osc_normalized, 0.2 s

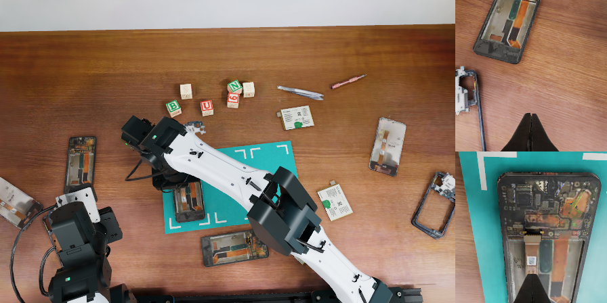R 285 137 49, -2 -2 -100, 10 -99 2, 0. L 206 316 89, 61 21 -76, 32 -95 -1, 0. Camera 37 46 907, 35 -3 -94, -3 -100 1

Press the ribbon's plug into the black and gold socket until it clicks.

[0.088, 0.016, 0.009, 0.006, -0.004, 0.002, 1.00, 0.000, 0.000, 0.000, 0.000, 0.000, 0.000, 1.00]
